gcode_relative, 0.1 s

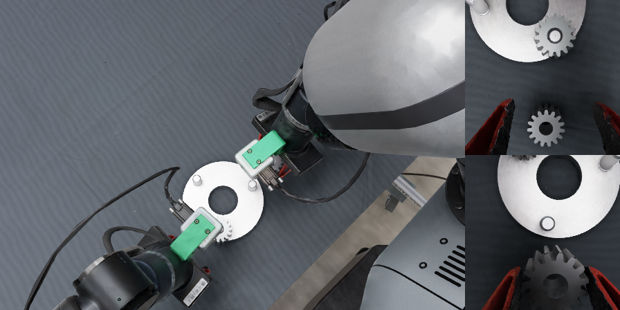R 240 -13 73, 4 34 -94, 99 -11 1, 42. L 224 187 74, 2 -34 -94, -100 -6 0, 62. Camera 122 193 805, 22 -22 -95, -70 -71 0

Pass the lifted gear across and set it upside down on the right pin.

T1 G91 G1 X0.4 Y0.3 Z-0.5 A0.0 B0.0 C0.0 S28.2
T2 G91 G1 X-0.2 Y-1.2 Z-0.4 A0.0 B0.0 C0.0 S62.1
